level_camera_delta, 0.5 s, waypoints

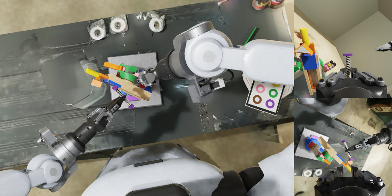R -21 973 208, -50 87 0, -75 -43 -51, 20. L -71 1077 176, 71 8 70, 41 -85 -32, 12. Camera 1500, 0 99 16, 100 0 0

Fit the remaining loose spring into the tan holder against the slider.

R500500500500500500501 L500616495507449499488
